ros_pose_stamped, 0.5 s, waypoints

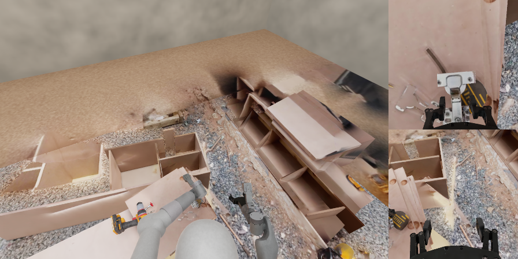R 462 -226 304, 81 11 -58, 13 -99 0, 70. L 521 29 113, 21 13 -97, 53 -85 0, 40. Camera -66 48 1403, 69 -2 -72, 0 -100 2
right_pose: {position: {x: 0.4621, y: -0.2263, z: 0.3043}, orientation: {x: -0.886, y: -0.055, z: -0.460, w: 0.032}}
right_gripper: {position: 0.0704}
left_pose: {position: {x: 0.5214, y: 0.0289, z: 0.1133}, orientation: {x: -0.954, y: -0.274, z: -0.118, w: 0.034}}
left_gripper: {position: 0.0400}

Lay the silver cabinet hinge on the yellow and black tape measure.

left_pose: {position: {x: 0.5271, y: 0.0061, z: 0.1054}, orientation: {x: -0.969, y: -0.215, z: -0.119, w: 0.027}}
left_gripper: {position: 0.0000}
